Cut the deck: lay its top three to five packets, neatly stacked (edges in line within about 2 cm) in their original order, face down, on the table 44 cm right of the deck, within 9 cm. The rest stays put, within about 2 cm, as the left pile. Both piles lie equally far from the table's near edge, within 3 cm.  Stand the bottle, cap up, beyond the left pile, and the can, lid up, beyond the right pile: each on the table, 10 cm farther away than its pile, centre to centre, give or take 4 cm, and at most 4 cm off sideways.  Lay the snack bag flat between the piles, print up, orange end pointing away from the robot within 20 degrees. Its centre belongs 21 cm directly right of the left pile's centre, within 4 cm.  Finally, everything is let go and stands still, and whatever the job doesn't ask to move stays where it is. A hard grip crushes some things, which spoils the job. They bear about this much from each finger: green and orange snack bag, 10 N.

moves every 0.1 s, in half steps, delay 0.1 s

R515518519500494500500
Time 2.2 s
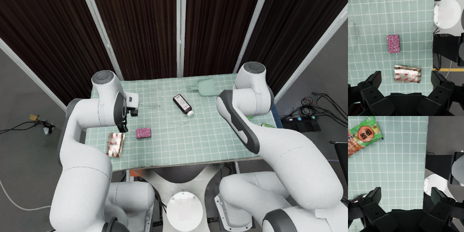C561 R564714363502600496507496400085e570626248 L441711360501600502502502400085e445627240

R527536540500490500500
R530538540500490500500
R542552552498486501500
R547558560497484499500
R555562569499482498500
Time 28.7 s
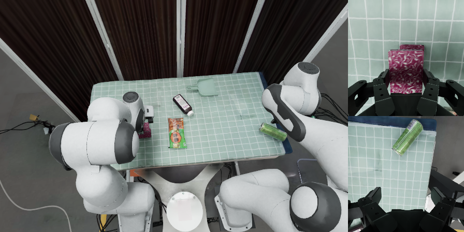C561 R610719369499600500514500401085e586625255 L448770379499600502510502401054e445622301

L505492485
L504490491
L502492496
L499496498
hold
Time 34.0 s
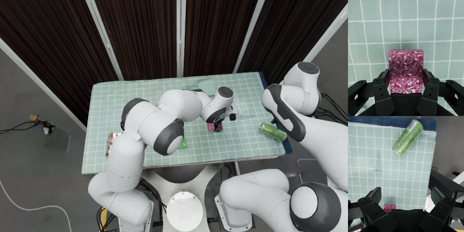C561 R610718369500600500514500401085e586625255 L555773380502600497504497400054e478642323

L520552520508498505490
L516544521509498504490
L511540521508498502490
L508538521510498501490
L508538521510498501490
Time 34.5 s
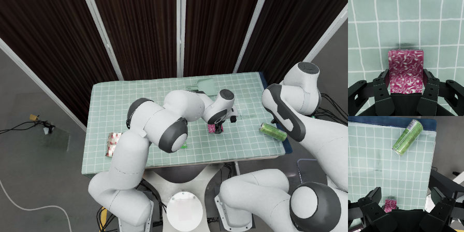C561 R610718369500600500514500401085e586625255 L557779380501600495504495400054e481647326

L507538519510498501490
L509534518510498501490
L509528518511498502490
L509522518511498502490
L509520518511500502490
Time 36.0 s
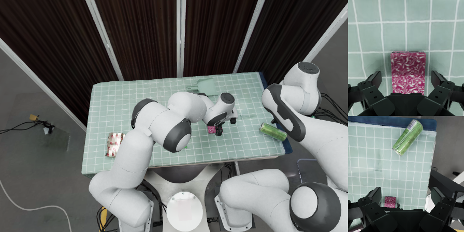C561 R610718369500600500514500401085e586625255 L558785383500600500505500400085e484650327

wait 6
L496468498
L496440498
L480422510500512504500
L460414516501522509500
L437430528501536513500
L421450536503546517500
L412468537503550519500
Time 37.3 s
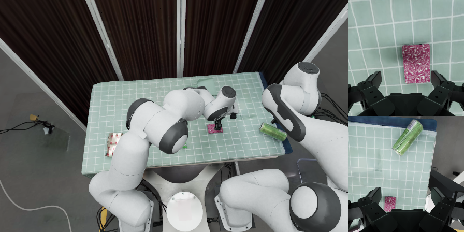C561 R610718369500600500514500401085e586625255 L555774389498600504495504400085e481645324

L410478538503552519500
L412480537503552519500
L413478538504554521500
L413476538504554521500
L413474538504554521500
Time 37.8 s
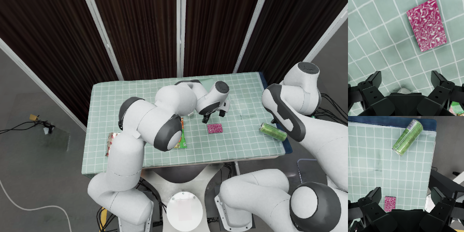C561 R610718369500600500514500401085e586625255 L541770399490599511464507407085e476643325

L414472540504552521500
L412472541504552521500
L414474543506554520500
L415476542506554520500
L441482526503538512500
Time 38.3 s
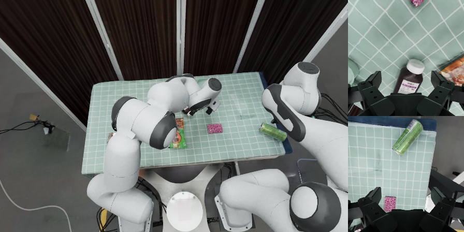C561 R610718369500600500514500401085e586625255 L527767409483596520435504424085e471640325

L448490523503538512500
L455498522505538511500
L461502517504536510500
L468512513502524506500
L473516510499516503500
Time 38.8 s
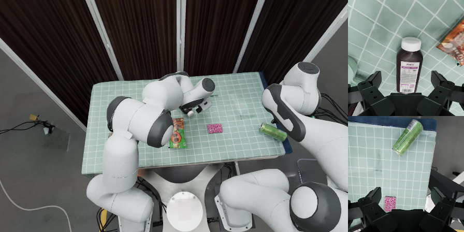C561 R610718369500600500514500401085e586625255 L518766415480594527420501440085e469639325

L480518510498510501500
L485522510500508500500
L488524510500506500500
L489526509
L492526510
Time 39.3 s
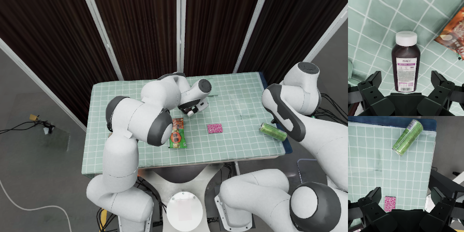C561 R610718369500600500514500401085e586625255 L515768417480594528418500443085e468640326

L492524510
L495520510
L496514509
L499510510
L501506509
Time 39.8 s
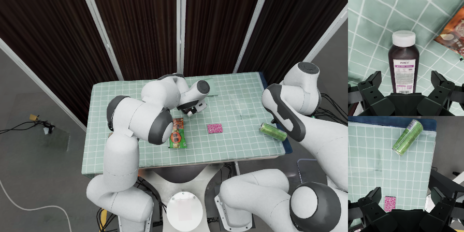C561 R610718369500600500514500401085e586625255 L513771417480594528418500443085e468641328

L501506509
L501506509
L500506507
L500506507
L502504506
L500502504
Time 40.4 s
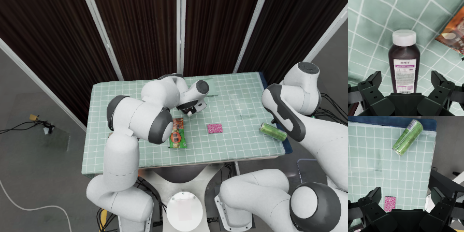C561 R610718369500600500514500401085e586625255 L513772418481594528417500444085e468642328

hold
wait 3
L497520507
L494540516
L491554520
L491560520
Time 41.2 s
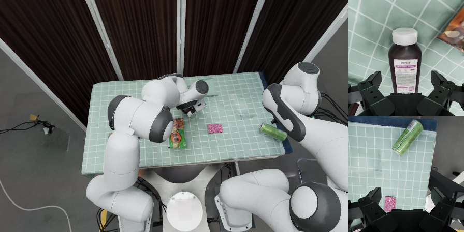C561 R610718369500600500514500401085e586625255 L513774420481594529417500445085e469643330

L495554518
L498544515
L501526513
L504512510
L503502505
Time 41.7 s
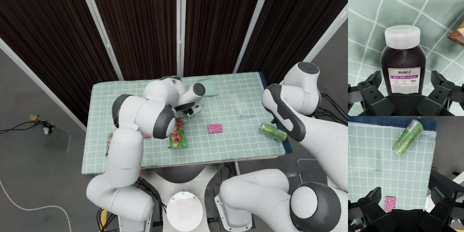C561 R610718369500600500514500401085e586625255 L511783422481594528416499446085e470649334

L504498502
L503498501502496499460
L503498501502496499460
L503498498500498500460
L503500498500498500460
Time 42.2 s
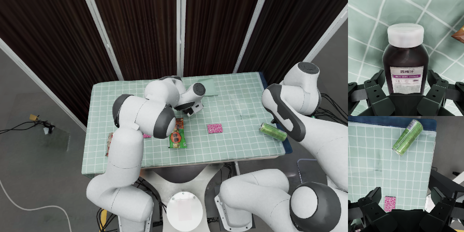C561 R610718369500600500514500401085e586625255 L511783423481594528417500445068e470649335

L502500496500500500460
L502500496500500500460
L501480497500500500460
L501462497500500500460
L501424497
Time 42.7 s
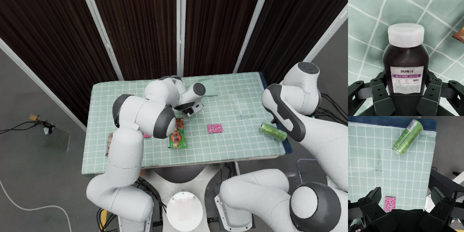C561 R610718369500600500514500401085e586625255 L511783423481594528417500444059e470649334

L501388497
L497368495
L490362488
L483398480495500503490
L480436475492500503490
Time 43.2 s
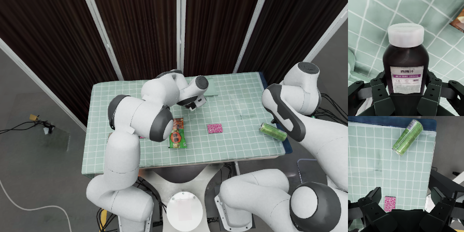C561 R610718369500600500514500401085e586625255 L514768426482593532417503444059e468643330

L479470471490500504490
L480486472490502504490
L482488476490502504490
L484486479492502503490
L488482484494500502490
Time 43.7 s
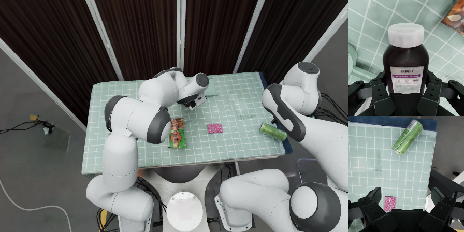C561 R610718369500600500514500401085e586625255 L513764424481593530417501444059e467640327

L491482489
L495486492
L498494497
hold
L501504502
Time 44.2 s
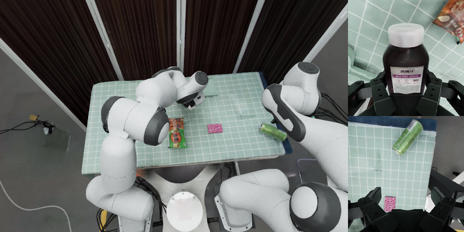C561 R610718369500600500514500401085e586625255 L511761422481594528417500444059e465638326

L501506502
L502504503
L502504503
L503504505
L503504505
L503504505
L503504505
L503504505
L494494502495498492490
L485486498488496484490
L467474493480494475490
L453462489475492468490
